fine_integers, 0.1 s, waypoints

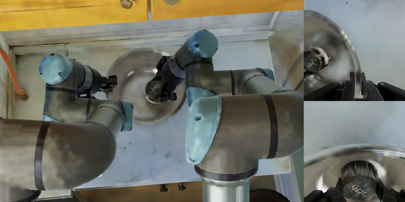R 652 -8 45, 0 37 -93, -100 0 0, 57. L 655 144 88, 16 -34 -93, 3 94 -34, 12. Camera 107 67 1465, 34 -4 -94, -11 -99 0
65200,-810,4507,-20173,20093,3939,5672,65505,14376,8800,57,29277,-5178,1173

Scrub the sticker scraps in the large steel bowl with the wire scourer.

65190,-829,7999,-20190,20063,3901,1669,65517,14356,8796,-30,29267,-5191,269
